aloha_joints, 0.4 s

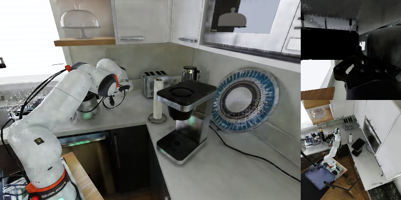R joints 9 51 28 -78 43 75 -131, 362 469 148, -91 39 -14, -39 -92 -2, 20. Camera 26 -571 601, 61 66 -44, 72 -69 -2
[0.163, 0.887, 0.485, -1.366, 0.753, 1.303, -2.278, 0.23]

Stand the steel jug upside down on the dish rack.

[0.152, 0.879, 0.491, -1.357, 0.783, 1.250, -2.227, 0.00]
